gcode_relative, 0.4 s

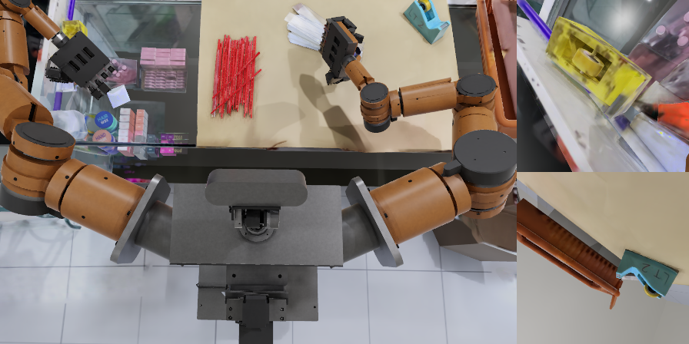R 544 -324 76, 24 -83 -50, -97 -18 -18, 28, tips -97 -78 145, -96 -114 149, -63 -118 143, -38 -90 41, -19 -109 34. L 432 598 51, 23 51 -83, 4 -85 -52, 70, tips -94 70 152, -117 142 153, -92 160 150, -36 90 43, -19 109 34. Camera -146 -6 1270, 22 1 -98, 1 -100 0

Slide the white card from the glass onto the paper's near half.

T1 G91 G1 X0.0 Y0.0 Z0.0 A0.0 B0.0 C0.0 S26.2
T2 G91 G1 X-18.9 Y-19.0 Z-9.1 A-0.2 B-0.1 C2.7 S69.7
T2 M100 (middle) 1.0 -1.3 0.1
